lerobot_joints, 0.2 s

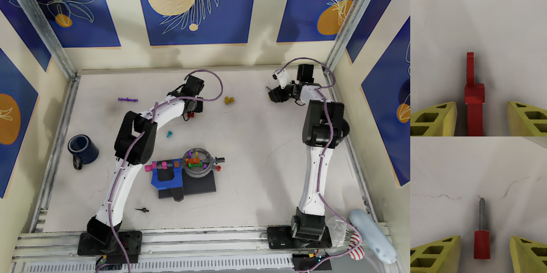R joints -9 145 111 -18 -29 -34, 613 -321 13, 60 40 -70, 58 -82 3, 40. L joints -29 144 116 -26 -12 -20, 554 38 13, 58 -7 -81, -10 -100 2, 41. Camera -175 -7 977, 51 0 -86, -3 -100 -1
{"right_j1.pos": -8.9, "right_j2.pos": 144.7, "right_j3.pos": 110.8, "right_j4.pos": -18.4, "right_j5.pos": -29.5, "right_j6.pos": -34.3, "right_grip.pos": 43, "left_j1.pos": -29.2, "left_j2.pos": 144.4, "left_j3.pos": 115.7, "left_j4.pos": -26.5, "left_j5.pos": -12.4, "left_j6.pos": -19.9, "left_grip.pos": 44}

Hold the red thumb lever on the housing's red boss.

{"right_j1.pos": -8.9, "right_j2.pos": 144.7, "right_j3.pos": 110.9, "right_j4.pos": -19.2, "right_j5.pos": -29.3, "right_j6.pos": -34.4, "right_grip.pos": 43, "left_j1.pos": -29.0, "left_j2.pos": 145.2, "left_j3.pos": 117.0, "left_j4.pos": -26.8, "left_j5.pos": -12.2, "left_j6.pos": -19.4, "left_grip.pos": 45}
